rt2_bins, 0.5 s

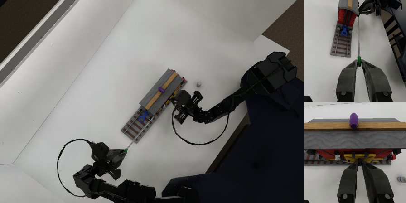R 256 -14 96, 75 -4 -66, -5 -100 1, 7. L 296 297 137, -25 -76 -60, -94 4 34, 9. Camera 177 251 1280, 13 -17 -98, -80 -60 0

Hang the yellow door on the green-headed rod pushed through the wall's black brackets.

0 128 128 128 128 128 128 255 128 128 128 128 128 128 255
